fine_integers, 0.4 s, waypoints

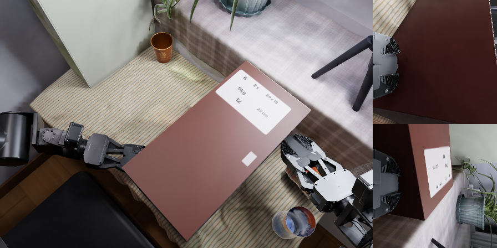R 514 -207 178, 36 88 -30, 93 -38 1, 0. L 272 31 65, 56 -79 -26, -82 -58 0, 0. Camera 189 -185 768, 30 28 -91, 68 -73 0
51420,-20719,17802,-17434,-11878,-12965,0,27223,3072,6471,18887,-9763,14538,0

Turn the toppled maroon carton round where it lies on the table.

52335,-20056,17969,-17148,-11878,-12864,0,26975,1063,6852,18503,-9962,14417,0
